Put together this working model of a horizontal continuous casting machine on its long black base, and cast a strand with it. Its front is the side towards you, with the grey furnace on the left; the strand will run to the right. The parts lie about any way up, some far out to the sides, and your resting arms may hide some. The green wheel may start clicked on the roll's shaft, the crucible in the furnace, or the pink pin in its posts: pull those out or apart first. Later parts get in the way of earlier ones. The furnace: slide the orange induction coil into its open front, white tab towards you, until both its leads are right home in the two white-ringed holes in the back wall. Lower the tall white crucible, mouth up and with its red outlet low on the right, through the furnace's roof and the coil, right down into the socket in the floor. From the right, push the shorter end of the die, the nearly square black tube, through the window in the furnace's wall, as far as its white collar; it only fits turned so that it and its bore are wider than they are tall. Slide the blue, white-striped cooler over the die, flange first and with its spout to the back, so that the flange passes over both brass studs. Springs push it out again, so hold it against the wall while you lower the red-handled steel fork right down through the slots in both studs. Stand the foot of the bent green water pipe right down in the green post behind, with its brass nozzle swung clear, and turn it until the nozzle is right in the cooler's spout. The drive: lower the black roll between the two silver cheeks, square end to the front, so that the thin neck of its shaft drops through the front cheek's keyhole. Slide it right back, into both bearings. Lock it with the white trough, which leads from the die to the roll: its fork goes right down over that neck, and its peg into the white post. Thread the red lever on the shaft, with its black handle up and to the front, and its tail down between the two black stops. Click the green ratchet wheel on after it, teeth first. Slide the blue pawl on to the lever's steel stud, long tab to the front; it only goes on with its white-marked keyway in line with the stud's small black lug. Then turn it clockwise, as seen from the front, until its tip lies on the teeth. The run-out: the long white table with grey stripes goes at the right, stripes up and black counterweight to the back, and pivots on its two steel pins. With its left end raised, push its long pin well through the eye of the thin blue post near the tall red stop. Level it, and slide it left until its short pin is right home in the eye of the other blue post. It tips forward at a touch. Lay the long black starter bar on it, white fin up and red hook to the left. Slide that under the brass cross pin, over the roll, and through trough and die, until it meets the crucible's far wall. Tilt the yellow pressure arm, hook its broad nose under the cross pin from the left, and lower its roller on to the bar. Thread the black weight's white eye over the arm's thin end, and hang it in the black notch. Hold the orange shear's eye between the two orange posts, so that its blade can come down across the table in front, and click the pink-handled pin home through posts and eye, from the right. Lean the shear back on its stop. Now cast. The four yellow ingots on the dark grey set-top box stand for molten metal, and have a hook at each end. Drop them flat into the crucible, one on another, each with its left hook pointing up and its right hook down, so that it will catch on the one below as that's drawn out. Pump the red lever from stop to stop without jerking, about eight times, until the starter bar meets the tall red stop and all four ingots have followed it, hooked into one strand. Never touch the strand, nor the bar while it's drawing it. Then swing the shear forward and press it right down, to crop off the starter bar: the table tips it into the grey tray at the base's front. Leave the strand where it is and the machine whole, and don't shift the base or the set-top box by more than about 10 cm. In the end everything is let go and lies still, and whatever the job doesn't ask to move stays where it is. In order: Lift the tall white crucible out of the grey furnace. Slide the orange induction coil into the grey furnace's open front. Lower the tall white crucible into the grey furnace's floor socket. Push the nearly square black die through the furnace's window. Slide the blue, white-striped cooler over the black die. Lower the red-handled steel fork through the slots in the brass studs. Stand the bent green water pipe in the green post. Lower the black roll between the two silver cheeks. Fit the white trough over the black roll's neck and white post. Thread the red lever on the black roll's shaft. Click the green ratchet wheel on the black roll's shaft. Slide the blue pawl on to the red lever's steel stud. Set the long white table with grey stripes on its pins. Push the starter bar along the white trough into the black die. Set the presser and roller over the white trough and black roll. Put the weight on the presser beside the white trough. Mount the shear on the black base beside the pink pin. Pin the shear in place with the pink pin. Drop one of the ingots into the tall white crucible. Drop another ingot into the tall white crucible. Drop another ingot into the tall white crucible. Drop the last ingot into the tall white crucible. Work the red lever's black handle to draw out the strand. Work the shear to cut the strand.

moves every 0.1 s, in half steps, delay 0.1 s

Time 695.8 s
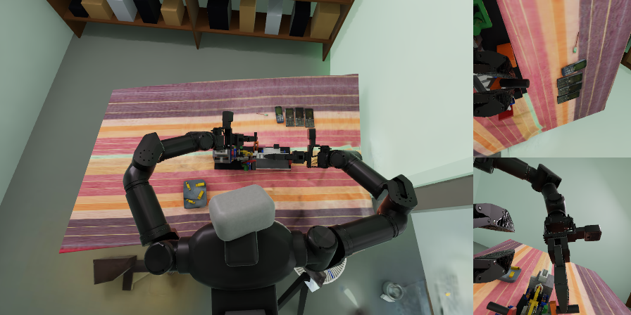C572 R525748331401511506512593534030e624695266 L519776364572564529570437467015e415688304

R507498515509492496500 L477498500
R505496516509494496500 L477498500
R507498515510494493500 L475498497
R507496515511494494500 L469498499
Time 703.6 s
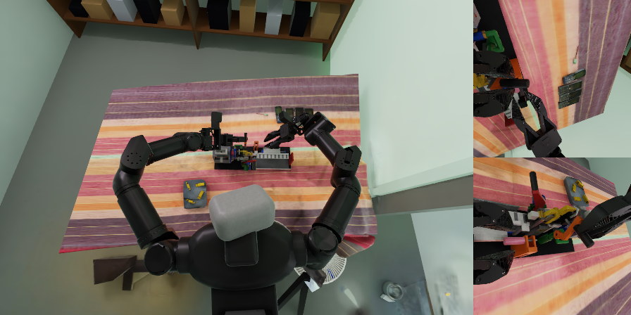C572 R530794362428567484502525597031e592709298 L507776363572564529570437467015e407686300

R488510497
R490508497
R492508496
R493508498
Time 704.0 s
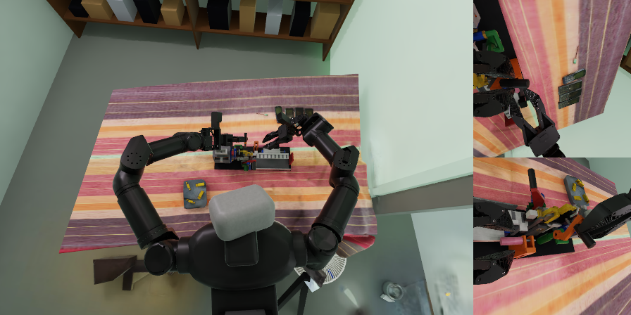C572 R529796361428567483502526597031e591710299 L507776363572564529570437467015e407686300

R490508497
R493506498
R494504499
R494506499
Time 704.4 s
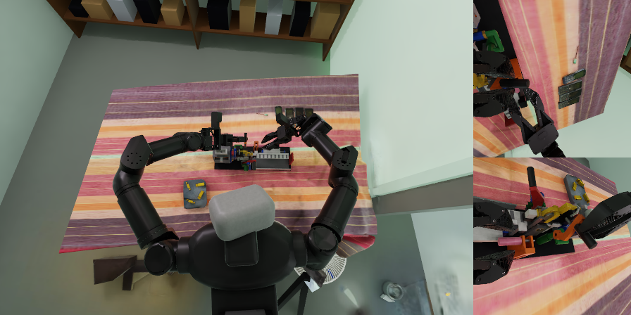C572 R528797361428567483502526597031e591710299 L507776363572564529570437467015e407686300

R490508497
R490508497
R493506498
R494506499
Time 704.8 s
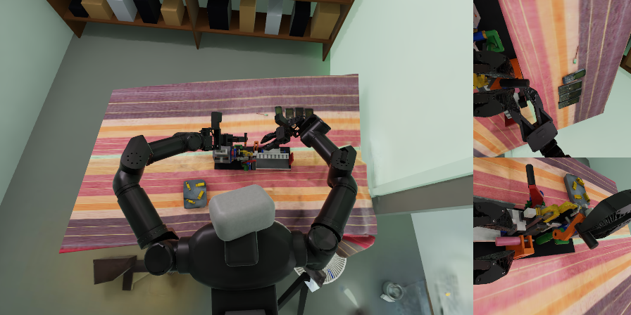C572 R526798361428567483502526597031e590711299 L507776363572564529570437467015e407686300

R493506498
R493506498
R496502498500498500469
R497502500500498500469
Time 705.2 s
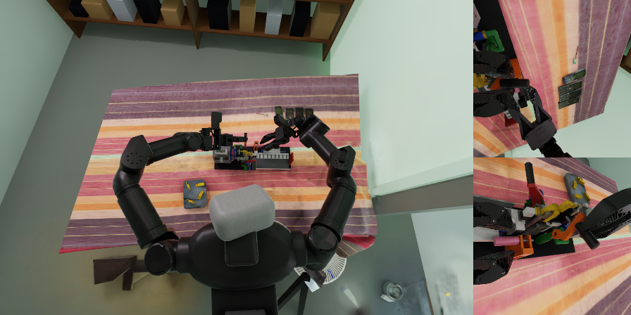C572 R525799361428567484502525597027e590711299 L507776363572564529570437467015e407686300

R499500498500500500478
R499500498501500502487
R499500498500500500487
R500500500498500501487
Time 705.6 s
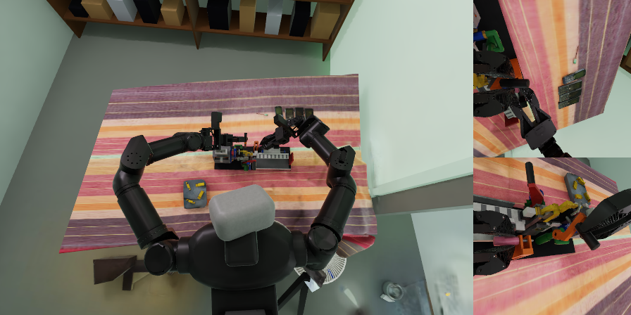C572 R525799360428567484501525597014e589711299 L507776363572564529570437467015e407686300

hold
hold
hold
hold
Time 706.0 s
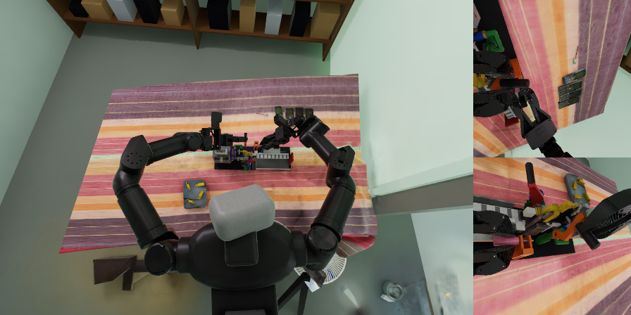C572 R525799360428567483501526597014e589712299 L507776363572564529570437467015e407686300

R504500499
R512500499500500497490
R516500498
R522500499
R517500499
R514500499
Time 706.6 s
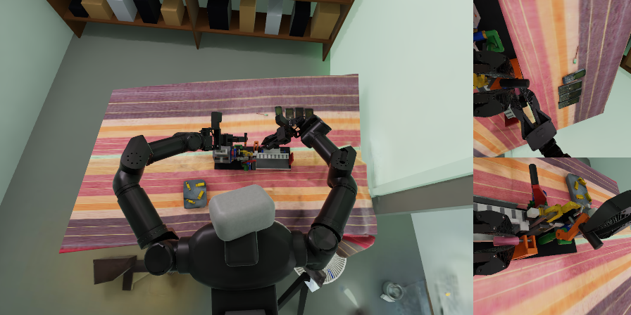C572 R528799360428568483502525597014e590711299 L507776363572564529570437467015e407686300

R514500499
R514500499
R512500499
R512500499
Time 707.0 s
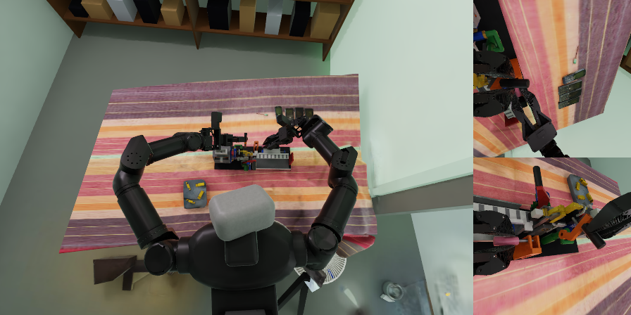C572 R530799360428568483501525597014e591711298 L507776363572564529570437467015e407686300

R514500499
R510500500
R507500500
R509500498
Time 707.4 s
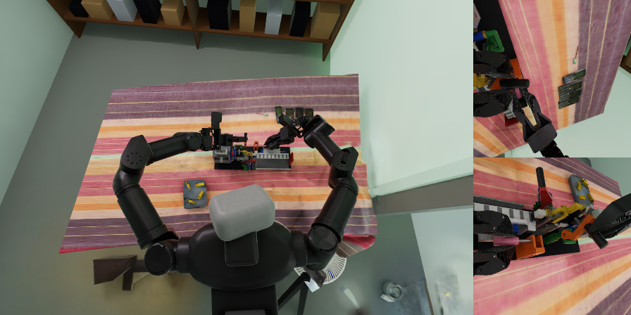C572 R532799360428568483502525597014e591711298 L507776363572564529570437467015e407686300

R512500499
R512500499
R512502499
R512502499
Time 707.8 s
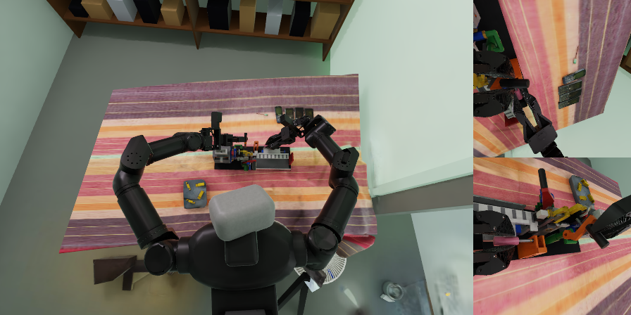C572 R533799360428568483501525597014e591711298 L507776363572564529570437467015e407686300

R512502499
R506500498
hold
hold
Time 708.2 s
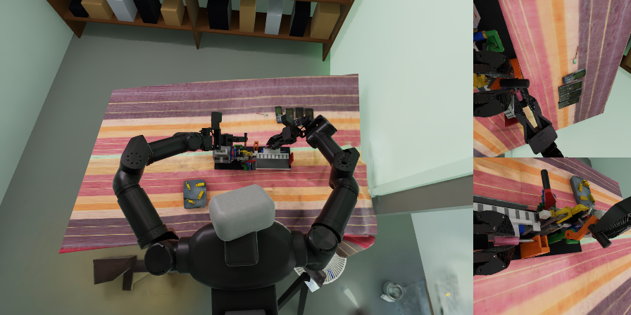C572 R535799360428568483502525597014e592711298 L507776363572564529570437467015e407686300

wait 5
L511500502
L523500500
L530500503
L530502503
